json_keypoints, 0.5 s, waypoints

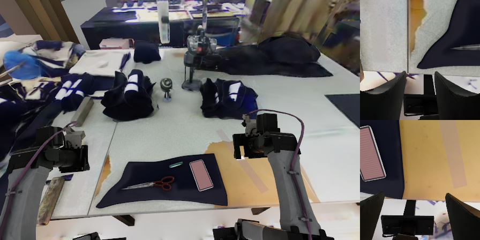R 271 -352 258, 50 0 -86, -2 -100 0, 87. L 269 353 251, 47 1 -88, 0 -100 -1, 39. Camera -48 -41 853, 68 -5 -73, -8 -100 -1
{"right": {"points": [210.8, -351.2, 361.5, 271.9, -298.6, 257.9, 270.1, -405.1, 257.5]}, "left": {"points": [212.4, 352.2, 357.3, 269.2, 323.6, 251.3, 269.0, 382.8, 251.7]}}

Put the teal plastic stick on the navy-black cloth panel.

{"done": true}
